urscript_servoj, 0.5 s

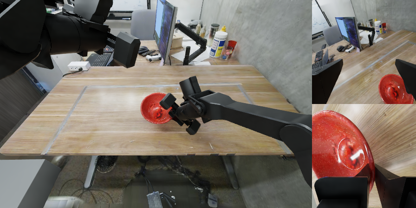R joints 22 108 75 -23 -11 61, 428 -40 92, 45 39 -80, -43 -69 -58, 3. L joints -12 88 103 -34 12 19, 439 119 422, 86 -40 -32, -48 -84 -25, 86. Camera 76 27 544, 69 0 -72, -1 -100 -1
servoj([0.3857, 1.8807, 1.3156, -0.3953, -0.1959, 1.0602]) # right
rq_move(246) # right
servoj([-0.2128, 1.5426, 1.8027, -0.5947, 0.2117, 0.3356]) # left
rq_move(0) # left

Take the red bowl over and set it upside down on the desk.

servoj([0.3919, 1.6786, 1.1934, -0.1469, -0.1663, 0.9262]) # right
rq_move(255) # right
